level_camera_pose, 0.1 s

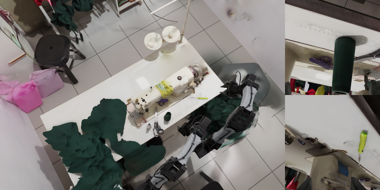R 540 1411 464, -51 81 28, -17 22 -96, 36. L 262 1400 238, -30 83 47, -67 16 -72, 77. Camera 1535, 0 96 29, 100 0 0
R635853366449581528483522404036 L565850310470583547433516428077

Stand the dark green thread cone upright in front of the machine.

done
